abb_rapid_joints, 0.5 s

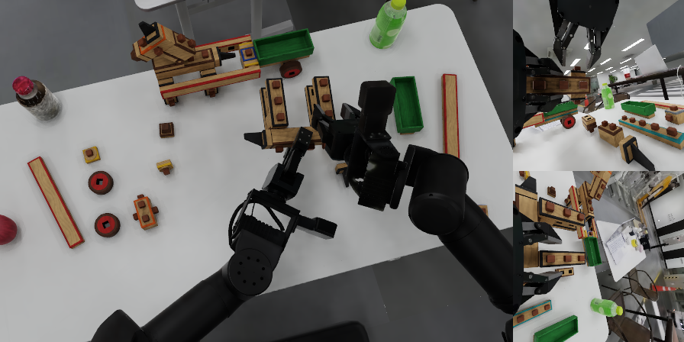R joints -16 -30 23 -111 -75 38 -54, 550 -178 207, 80 4 -60, -10 -97 -20, 49. L joints -35 15 -80 -75 -57 29 13, 530 -118 158, 79 -61 -1, 13 18 -98, 31. Camera 239 46 1045, 27 -7 -96, -25 -97 0
T_ROB_R: MoveAbsJ [-16.1,-29.9,22.5,-110.9,-74.9,38.5,-54.2], vmax, fine, tool0;
T_ROB_R: g_MoveTo 48.6;
T_ROB_L: MoveAbsJ [-35.2,14.9,-80.2,-75.4,-56.6,29.1,13.4], vmax, fine, tool0;
T_ROB_L: g_MoveTo 31.3;

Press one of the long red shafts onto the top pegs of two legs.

T_ROB_R: MoveAbsJ [-7.4,-35.2,17.0,-118.5,-76.8,36.2,-56.2], vmax, fine, tool0;
T_ROB_R: g_MoveTo 49.2;
T_ROB_L: MoveAbsJ [-35.3,14.7,-80.0,-75.8,-56.8,29.1,14.1], vmax, fine, tool0;
T_ROB_L: g_MoveTo 0.0;
